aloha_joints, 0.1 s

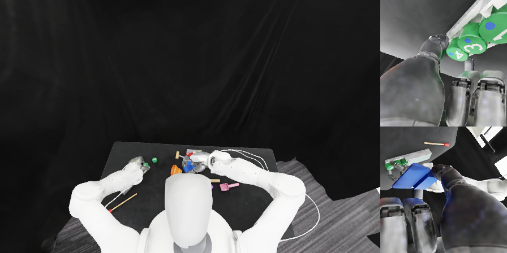R joints 99 -46 -16 102 -66 4 4, 413 17 229, -29 65 -70, -91 -41 0, 28, tips -34 -76 201, -33 -112 199, -19 -75 100, -1 -79 94, 18 -86 82. L joints 90 -51 -31 81 -60 -22 -30, 544 304 26, 22 -25 -94, 74 67 0, 45, tips -48 68 200, -47 122 199, -27 76 99, -7 78 93, 13 87 85. Camera -89 -5 1209, 64 0 -77, 1 -100 0
[1.562, -0.895, -0.538, 1.411, -1.050, -0.376, -0.521, 0.46, -0.048, 0.068, 0.200, -0.047, 0.122, 0.199, -0.027, 0.076, 0.099, -0.007, 0.078, 0.093, 0.013, 0.087, 0.085, 1.732, -0.807, -0.276, 1.779, -1.153, 0.068, 0.078, 0.29, -0.034, -0.076, 0.201, -0.033, -0.112, 0.199, -0.019, -0.075, 0.100, -0.001, -0.079, 0.094, 0.018, -0.086, 0.082]

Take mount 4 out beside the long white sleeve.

[1.585, -0.878, -0.588, 1.402, -1.014, -0.406, -0.498, 0.22, -0.045, 0.075, 0.198, -0.044, 0.116, 0.198, -0.027, 0.076, 0.099, -0.007, 0.078, 0.093, 0.013, 0.087, 0.085, 1.732, -0.807, -0.276, 1.779, -1.153, 0.068, 0.078, 0.15, -0.034, -0.076, 0.201, -0.033, -0.113, 0.200, -0.019, -0.075, 0.100, -0.001, -0.079, 0.094, 0.018, -0.086, 0.082]
